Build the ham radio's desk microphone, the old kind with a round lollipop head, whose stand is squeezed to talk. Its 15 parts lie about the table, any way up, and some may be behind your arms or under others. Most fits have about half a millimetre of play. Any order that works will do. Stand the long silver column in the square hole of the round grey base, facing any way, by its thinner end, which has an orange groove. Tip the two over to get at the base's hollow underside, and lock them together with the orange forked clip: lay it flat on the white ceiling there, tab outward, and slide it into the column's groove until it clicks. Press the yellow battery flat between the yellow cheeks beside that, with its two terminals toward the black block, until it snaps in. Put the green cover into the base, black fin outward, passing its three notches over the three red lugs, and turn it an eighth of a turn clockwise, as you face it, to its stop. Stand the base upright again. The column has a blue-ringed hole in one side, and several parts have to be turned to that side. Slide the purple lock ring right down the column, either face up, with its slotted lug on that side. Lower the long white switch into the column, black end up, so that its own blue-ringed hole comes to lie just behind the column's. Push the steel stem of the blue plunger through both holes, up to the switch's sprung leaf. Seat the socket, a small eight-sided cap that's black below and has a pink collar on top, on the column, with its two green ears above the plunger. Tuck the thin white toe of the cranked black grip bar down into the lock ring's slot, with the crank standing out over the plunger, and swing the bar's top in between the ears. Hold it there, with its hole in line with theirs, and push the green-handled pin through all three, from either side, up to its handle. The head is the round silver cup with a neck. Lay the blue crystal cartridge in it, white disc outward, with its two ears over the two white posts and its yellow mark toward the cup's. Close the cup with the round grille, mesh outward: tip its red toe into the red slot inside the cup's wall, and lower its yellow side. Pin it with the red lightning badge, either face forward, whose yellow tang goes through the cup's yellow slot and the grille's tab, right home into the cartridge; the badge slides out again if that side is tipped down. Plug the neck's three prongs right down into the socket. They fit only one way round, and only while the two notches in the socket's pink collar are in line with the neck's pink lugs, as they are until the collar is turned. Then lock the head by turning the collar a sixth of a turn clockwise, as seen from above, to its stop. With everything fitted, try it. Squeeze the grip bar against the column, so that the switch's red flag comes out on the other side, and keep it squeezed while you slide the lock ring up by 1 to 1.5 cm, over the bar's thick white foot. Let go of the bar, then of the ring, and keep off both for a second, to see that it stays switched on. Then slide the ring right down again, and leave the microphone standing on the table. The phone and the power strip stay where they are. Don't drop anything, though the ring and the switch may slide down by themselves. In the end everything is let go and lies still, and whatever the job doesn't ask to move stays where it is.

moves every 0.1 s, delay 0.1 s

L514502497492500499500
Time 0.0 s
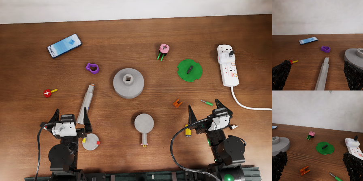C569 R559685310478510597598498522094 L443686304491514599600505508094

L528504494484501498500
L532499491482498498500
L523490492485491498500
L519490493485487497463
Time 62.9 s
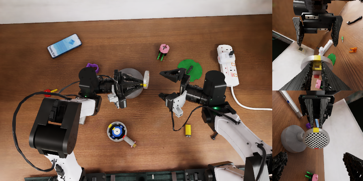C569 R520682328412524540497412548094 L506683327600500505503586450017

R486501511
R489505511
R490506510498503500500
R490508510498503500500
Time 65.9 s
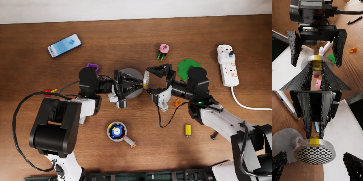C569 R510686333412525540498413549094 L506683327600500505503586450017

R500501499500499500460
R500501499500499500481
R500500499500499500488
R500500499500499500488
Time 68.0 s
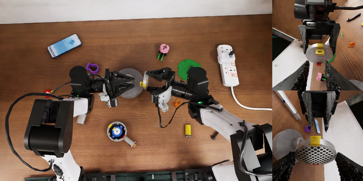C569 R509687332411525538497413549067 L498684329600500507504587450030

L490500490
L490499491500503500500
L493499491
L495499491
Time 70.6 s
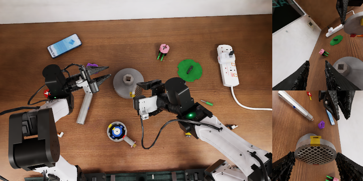C569 R501689320428553545498433575067 L474681340591504541528566430030

R489507494485523494490 L459489527487477497500
R488509492484523494490 L458489526487478497500
R487513492484523493490 L456489524488478497500
R488517491483522492490 L455489522489477497500
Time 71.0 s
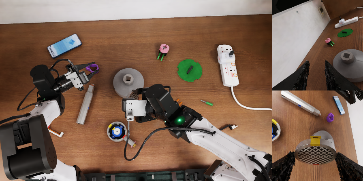C569 R497691314442567545506448585067 L462681345580511558546550427030

R487517491483522492490 L454489519490477497500
R486516490484522493490 L454489517489477497500
R484515489484522494490 L453490514489477496500
R484516488484522494490 L452490512490477497500
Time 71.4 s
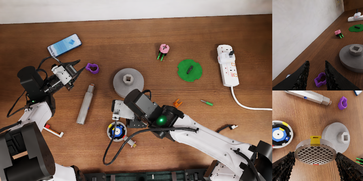C569 R493696308459582540517464592067 L448682347566519573564536432030

R483515487484521494490 L452490509490477496500
R482515486484521494490 L452490507491477496500
R481515485484521494490 L451489504491477496500
R481516484484520494490 L451490501490477496500
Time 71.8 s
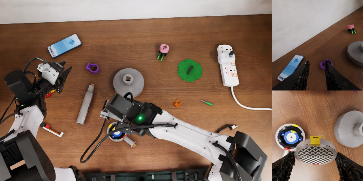C569 R489700302476592529532479592067 L434683346550528582580522444030

R481517482484520494490 L452490499491477496500
R480518481483519494490 L452489497492477497500
R479519479482519494490 L453490494491477497500
R479521477481518495490 L453490491491477497500
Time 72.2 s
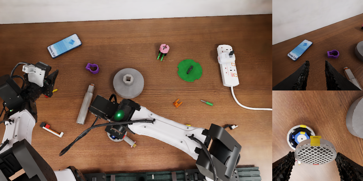C569 R485703297490598518549489587067 L421685342533538587592509461030

R483524482486513497490 L454489489492477497500
R488527487491508499490 L455489487492477497500
R494522491494504499490 L456490484492477497500
R496516493496502499490 L457490482492476497500
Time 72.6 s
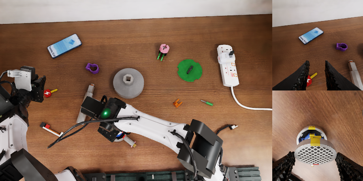C569 R481708293495600508560497580067 L410687334516549586598498483030

R498515493496500499490 L458490479492476497500
R498515494497499498490 L459490477492476497500
R499515494497499498490 L461489475493476498500
R499515494497499498490 L463489473493476498500
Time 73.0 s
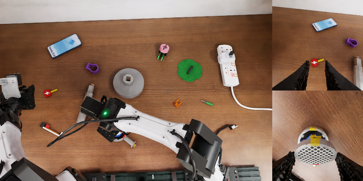C569 R480708292494600507561498579067 L400688324500560580599490507030

R500512494497499498490 L465489470492476498500
R501508495 L466490469492476498500
R502505497 L468489467492476498500
R502503498 L470489465492476498500
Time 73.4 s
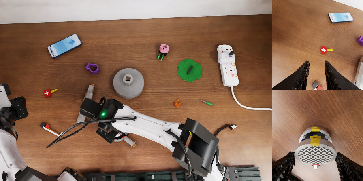C569 R480711291495600504561499579067 L393689312487570571594485531030

R501502499 L473488464492476498500
L475488463492476499500
L479487477495483501500
L481488475495483501500
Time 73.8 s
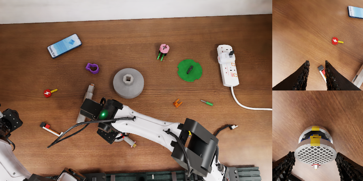C569 R480712291496600504561499579067 L388690297477579557582484555030

L483489469493481500500
L484488475495484501500
L484486474495483502500
L487488468493482500500
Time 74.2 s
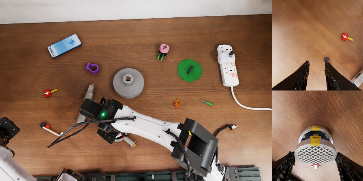C569 R480712291496600504561499579067 L388690289473584548573485567030

L487488474494485501500
L487486473494484502500
L491487467493482501500
L491488472494484501500
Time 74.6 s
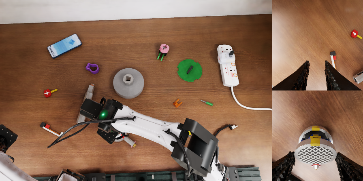C569 R480712291496600504561499579067 L388690279472589537561487578030

L491487473494484502500
L493488473493484501500
L494487471493484501500
L491486481496488504500
